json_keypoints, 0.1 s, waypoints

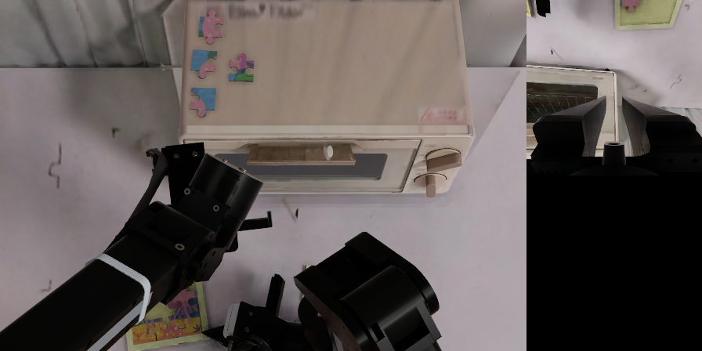R 271 61 12, 23 91 -34, -97 24 0, 0. L 370 73 166, 48 7 -87, -10 99 2, 19. Camera 7 3 1112, 41 -1 -91, -3 -100 0
{"right": {"points": [244.3, -48.8, 53.1, 281.2, 58.2, 12.1, 261.7, 63.0, 12.0]}, "left": {"points": [312.2, 65.0, 270.4, 368.3, 92.2, 166.0, 372.2, 53.5, 165.3]}}

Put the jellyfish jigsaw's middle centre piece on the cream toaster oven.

{"right": {"points": [243.6, -48.2, 54.2, 280.7, 58.4, 12.0, 261.3, 63.3, 12.1]}, "left": {"points": [291.0, 82.8, 230.1, 348.4, 108.9, 126.1, 352.3, 69.2, 125.9]}}
